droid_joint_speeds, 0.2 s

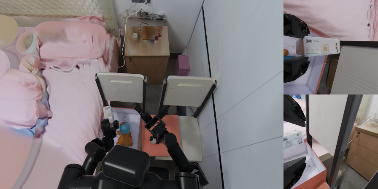R joints -6 -24 28 -111 -106 13 -40, 473 1 264, 64 56 -53, -29 -46 -84, 82. L joints 17 16 -14 -129 47 42 54, 392 187 190, 70 16 -70, 27 -96 5, 47. Camera 59 -44 1442, 41 1 -91, 5 -100 1

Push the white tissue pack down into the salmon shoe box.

[0.51, 0.09, -0.70, 0.01, 0.90, 0.51, 0.42, 0.00, 0.00, 0.00, 0.00, 0.00, 0.00, 0.00, 0.00, 0.93]
